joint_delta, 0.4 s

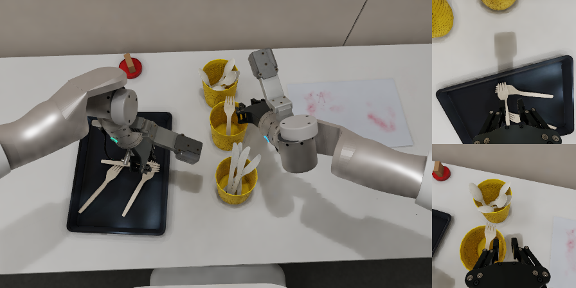R joints 89 42 -108 -107 116 13 -44, 528 -90 143, 66 23 -71, 32 -95 -1, 22. L joints -103 36 122 -93 -36 32 -57, 415 136 93, -5 -9 -99, -97 23 3, 21. Camera 149 -10 852, 38 -1 -93, -3 -100 0

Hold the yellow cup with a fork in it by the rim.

R500500500500500500500501 L506470529514524554517501
